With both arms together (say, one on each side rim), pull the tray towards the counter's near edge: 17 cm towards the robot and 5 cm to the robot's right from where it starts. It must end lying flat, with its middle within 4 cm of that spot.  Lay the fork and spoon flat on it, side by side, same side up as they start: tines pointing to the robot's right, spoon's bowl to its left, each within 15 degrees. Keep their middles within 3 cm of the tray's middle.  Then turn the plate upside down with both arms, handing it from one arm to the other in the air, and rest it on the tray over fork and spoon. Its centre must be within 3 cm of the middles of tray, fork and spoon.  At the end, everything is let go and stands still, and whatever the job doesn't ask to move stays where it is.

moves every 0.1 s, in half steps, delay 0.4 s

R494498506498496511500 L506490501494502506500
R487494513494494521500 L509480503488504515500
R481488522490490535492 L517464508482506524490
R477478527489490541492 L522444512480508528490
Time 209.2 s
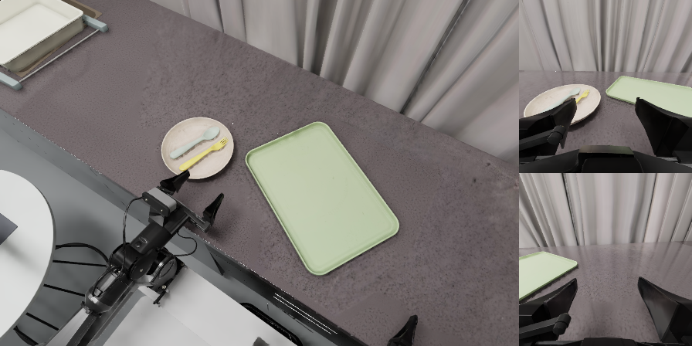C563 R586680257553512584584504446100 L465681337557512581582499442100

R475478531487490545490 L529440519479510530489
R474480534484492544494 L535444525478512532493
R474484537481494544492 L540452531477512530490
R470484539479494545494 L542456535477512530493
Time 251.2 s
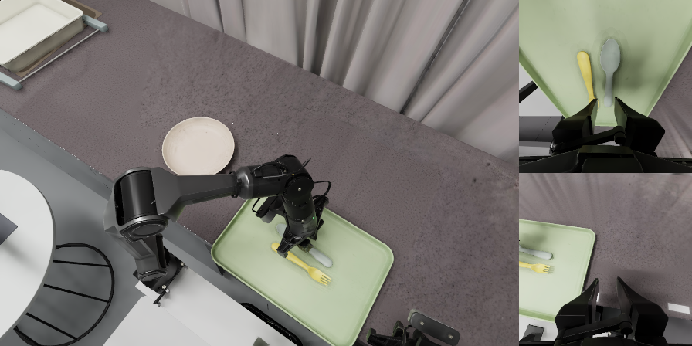C563 R570681259526577558591501459029 L526688303523594474562506578028

L508550504494492506500
L508570502493492507500
L506564498494494506500
L505548497
L502530496
L502522496
L501518494497502499472
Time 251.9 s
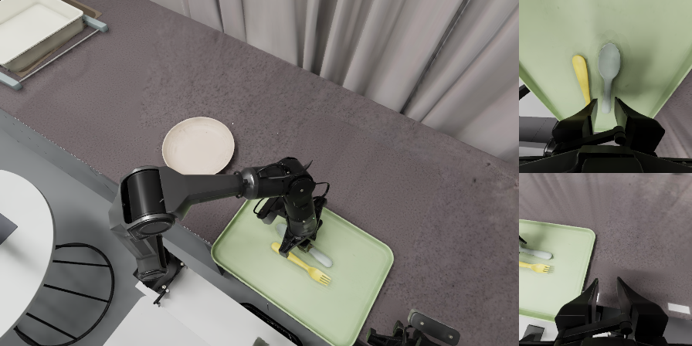C563 R570681259526577558591501459029 L527694304521594473560509580028

L501516494497502499472
L499516496498504501486
L499516496
L497514495
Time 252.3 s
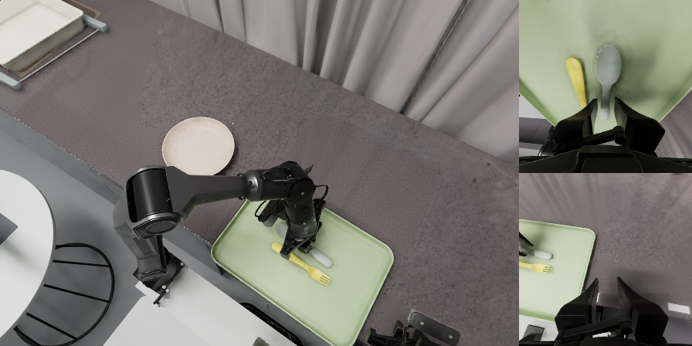C563 R570681259526577558591501459029 L527697304521594473558510581021

L498514497
L499510491
L503508486
L507508481
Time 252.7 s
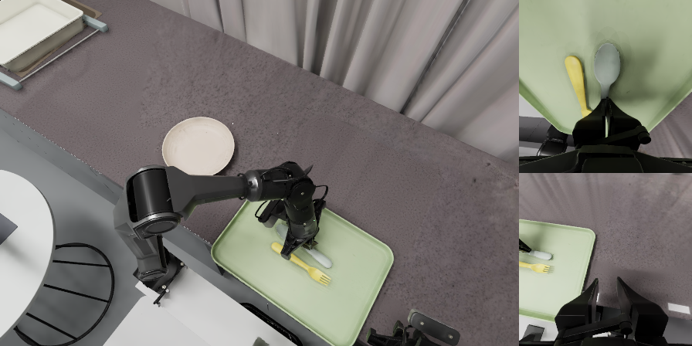C563 R570681259526577558591501459029 L527697304522594473557510581000

L509510477
L507510478
L503512483
L501512487501500504527
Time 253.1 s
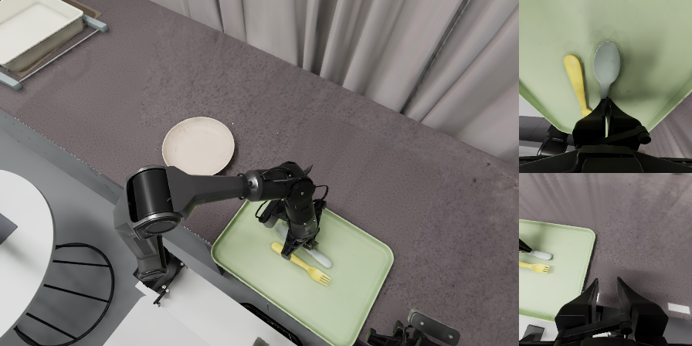C563 R570681259526577558591501459029 L528697303523593472558510581000

L499512488499500506527
L495512489499500506518
L492510488499500506500
L492510488500500507500
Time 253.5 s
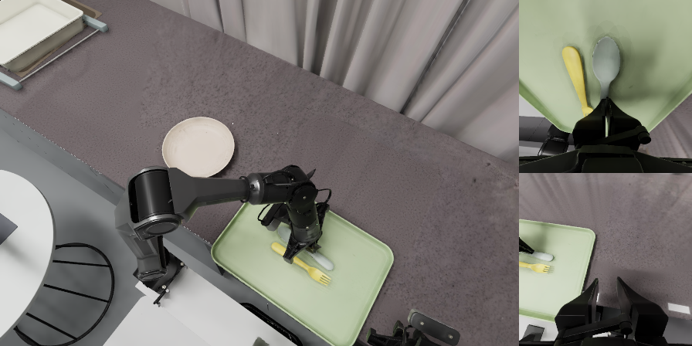C563 R570681259526577558591501459029 L529697302524593473559509580004

L492510488500500507500
L492508488500500507500
L489486491499502506500
L488464493501504504500
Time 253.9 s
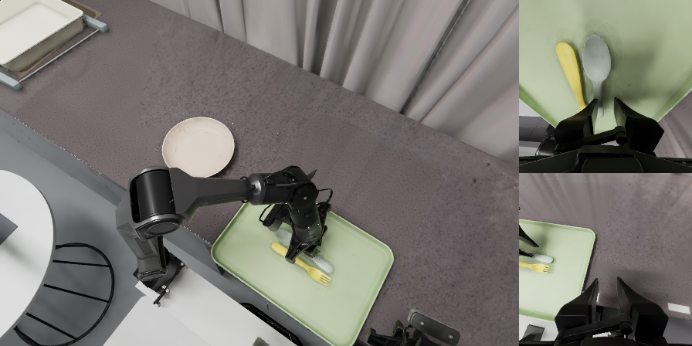C563 R570681259526577558591501459029 L530697302525593473558508581026

L486444497501506502500
L489426502503504498500
L494436506505502497500
L496452505505500497500
L498468504
L499472503
L499478503
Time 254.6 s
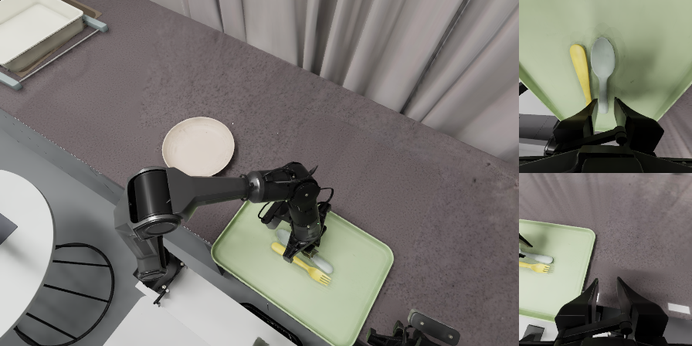C563 R570681259526577558591501459029 L529693301522593471561510578026

L501486502
L500494500
hold
hold
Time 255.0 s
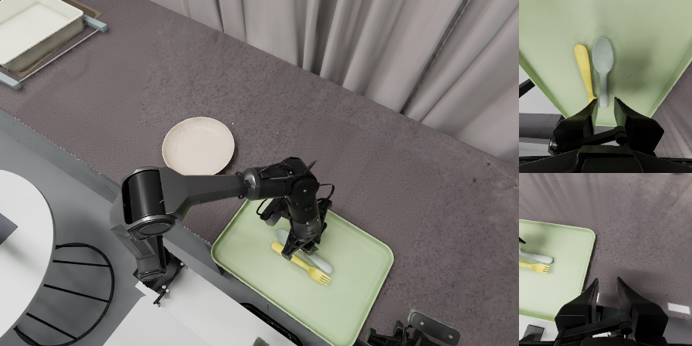C563 R570681259526577558591501459029 L528689301523593471562509578026

hold
L486494526503492498500
L472488552508488494500
L473492546508490494500
L467496551511492495500
L458498556516492495500
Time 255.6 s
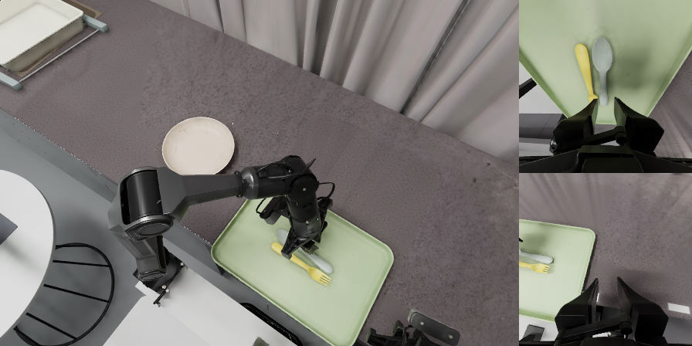C563 R570681259526577558591501459029 L528688302524593472563507578026

L453496567519492492500
L468500553514498493500
L464502550517500493500
L455502556520500494500
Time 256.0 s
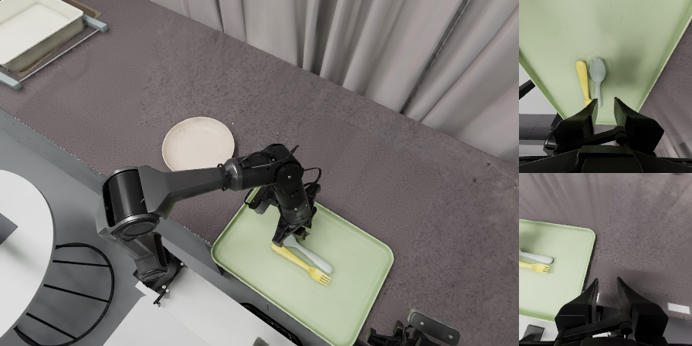C563 R570681259526577558591501459029 L523685310527594478556503583026

L446502564522498493500
L461504550518502495500
L459506546519502497500
L449506550522500497500
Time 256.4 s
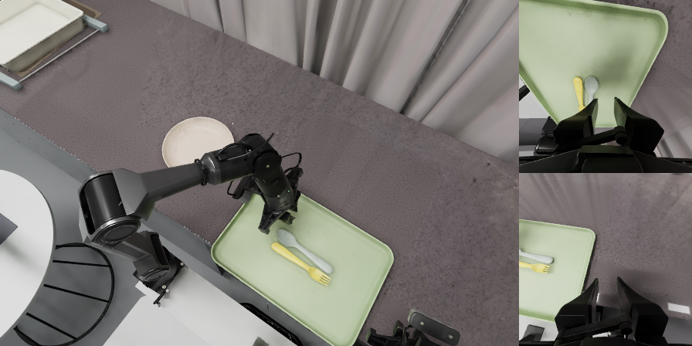C563 R570681259526577558591501459029 L515683319532594487549496587026

L440506559527498497500
L457508548522500497500
L455510544522500500500
L444510546524500501500
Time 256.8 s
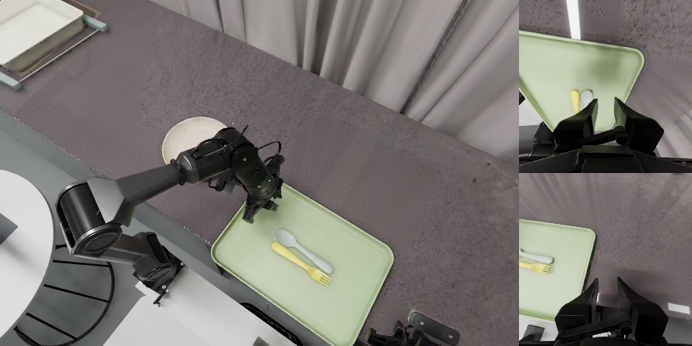C563 R570681259526577558591501459029 L506681326535594496543488589026

L432512552528498503500
L451512542524502503500
L449514539523500506505
L440514540526498507505
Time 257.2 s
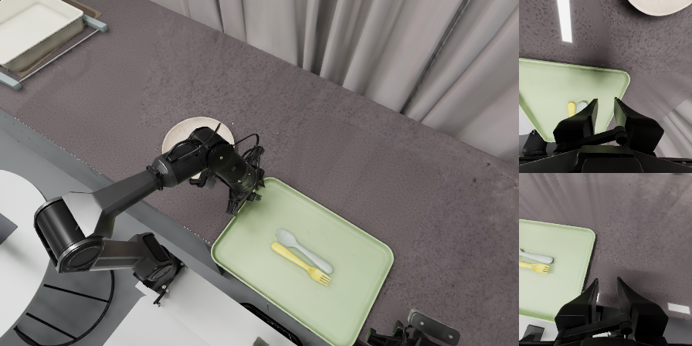C563 R570681259526577558591501459029 L497680332537593507537479591026

L426516544529496507500
L446514538524500508500
L446516534524500511500
L436518533525498512500
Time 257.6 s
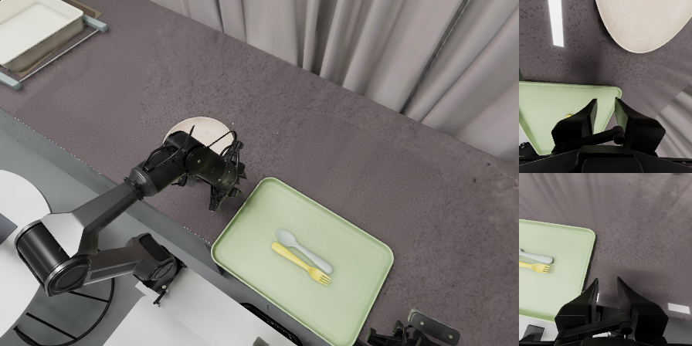C563 R570681259526577558591501459029 L486680337536592518530470590030

L422520535529496515500
L444518532524500515500
L444520528525500517500
L441520527524500518500
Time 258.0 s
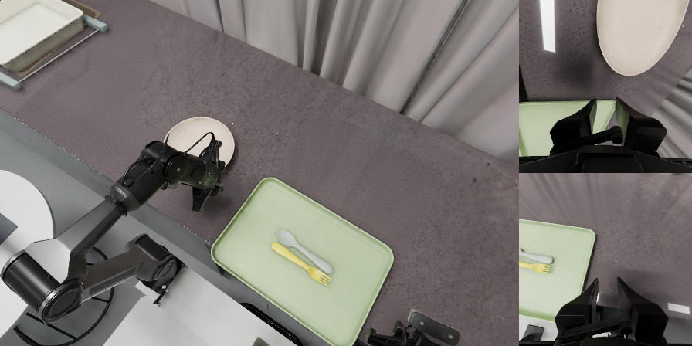C563 R570681259526577558591501459029 L475680340533590530524462589031

L438520526524498518500
L447518525522502519500
L462514525518504517500
L468514524515506516500
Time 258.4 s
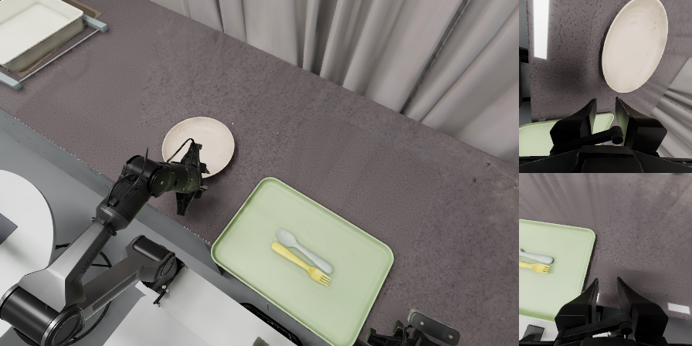C563 R570681259526577558591501459029 L464682341527587541518453586031

L472512523514506517500
L474512522513506516500
L477510523511506517500
L478510524511506517500
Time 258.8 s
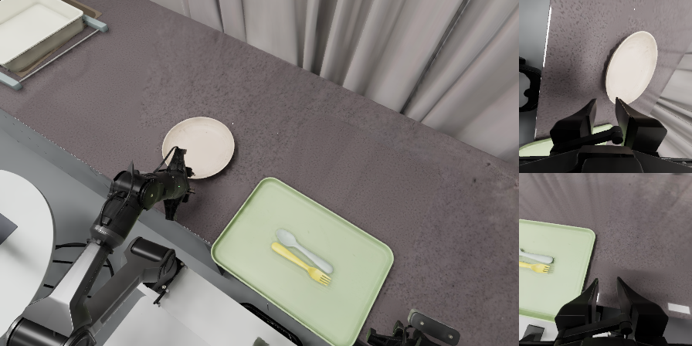C563 R570681259526577558591501459029 L456684341521584549515447584031

L479510523511506517500
L479510523510506515500
L482508524510506515500
L488506525509510513500
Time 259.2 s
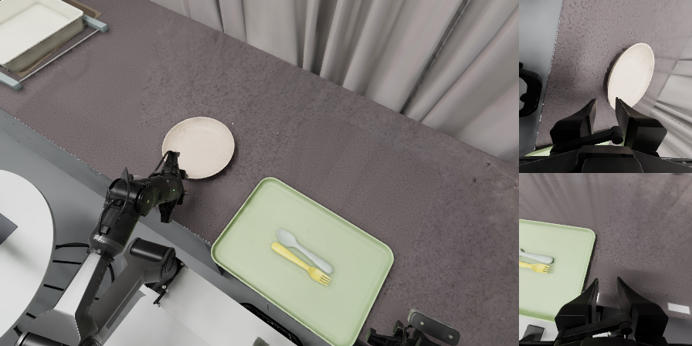C563 R570681259526577558591501459029 L452685340518583553514445582031

L495504525508512512500
L495504525506512513500
L499504524505510511500
L499504524505510511500
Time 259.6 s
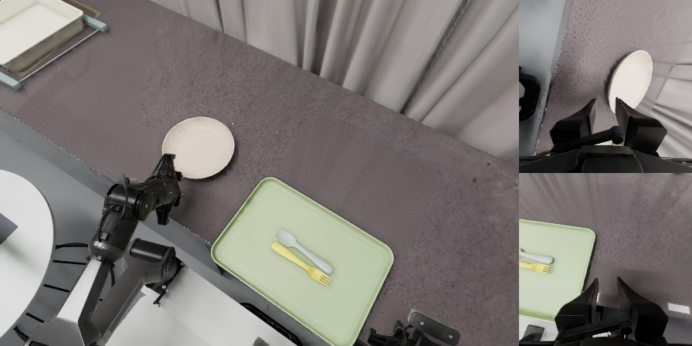C563 R570681259526577558591501459029 L449686340515582556513443581031

L500504522504508509500
L498504516503506508500
L498502508502504506500
hold
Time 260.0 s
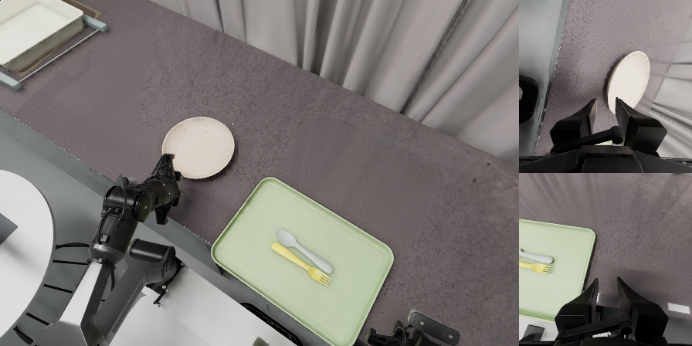C563 R570681259526577558591501459029 L449685341515581557515441580031

hold
hold
hold
L505514511
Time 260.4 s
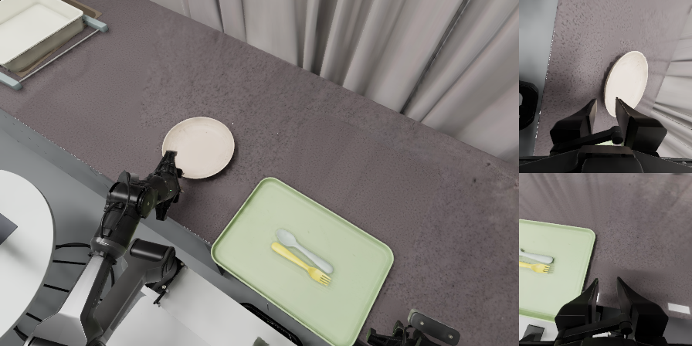C563 R570681259526577558591501459029 L449686343513581558519441578031

L507530522501500497500
L510546534
L510556541
L510544534
